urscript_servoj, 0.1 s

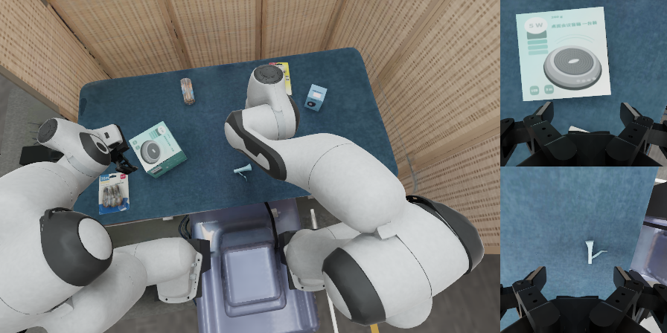R joints 13 -17 9 -146 11 129 49, 384 -74 242, -4 10 -99, -98 -19 3, 85. L joints 7 -12 19 -156 -15 143 59, 371 390 163, 9 -20 -97, -91 -40 0, 85. Camera 20 -35 1074, 30 -2 -95, -8 -100 -1
servoj([0.2220, -0.2918, 0.1629, -2.5557, 0.1937, 2.2522, 0.8511]) # right
rq_move(0) # right
servoj([0.1250, -0.2128, 0.3284, -2.7170, -0.2579, 2.4977, 1.0215]) # left
rq_move(0) # left

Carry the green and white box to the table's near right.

servoj([0.2503, -0.1569, 0.1928, -2.4705, 0.2196, 2.2944, 0.8610]) # right
servoj([0.1114, -0.0590, 0.3756, -2.6506, -0.4192, 2.5543, 1.1508]) # left
